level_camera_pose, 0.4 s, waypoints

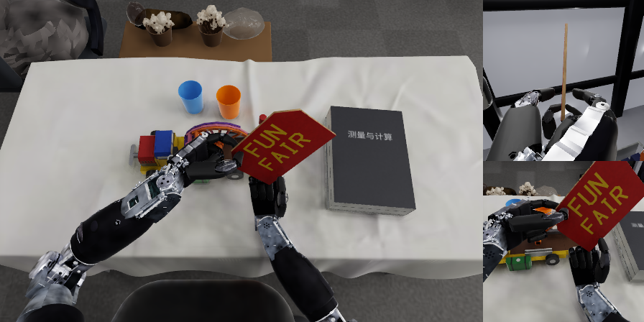R 74 587 245, -1 -96 27, -6 27 96, 26, tips 28 18 144, 16 65 141, 2 26 75, -14 30 76, -32 34 79. L 1 524 259, 98 -14 13, -8 29 95, 4, tips -16 34 137, -5 63 133, 6 33 70, 22 35 69, 39 39 69. Camera 772, 0 91 42, 100 0 0
R518647311499404527494527596026t500500500i500500500m500500500r500500500l500500500 L500631315598486513492529595004t500500500i500500500m500500500r500500500l500500500

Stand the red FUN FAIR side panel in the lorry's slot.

R519649310499404527494527596033t500501500i500499500 L500631315598486513492529595000
